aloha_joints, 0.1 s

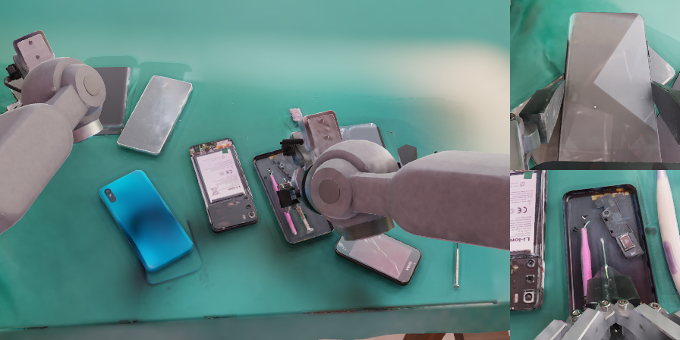R joints 44 66 -97 87 140 -17 36, 640 -40 17, 51 15 -85, 28 -96 0, 4. L joints -25 -67 75 -43 -130 16 -48, 827 358 39, 61 36 -70, 51 -86 1, 73. Camera 103 45 853, 57 -3 -82, -5 -100 0
[-0.435, -1.165, 1.304, -0.749, -2.267, 0.273, -0.842, 0.83, 0.761, 1.145, -1.685, 1.525, 2.447, -0.305, 0.629, 0.05]

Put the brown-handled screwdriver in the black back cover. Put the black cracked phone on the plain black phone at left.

[-0.422, -1.175, 1.299, -0.726, -2.275, 0.254, -0.860, 0.69, 0.752, 1.146, -1.686, 1.521, 2.442, -0.302, 0.627, 0.00]
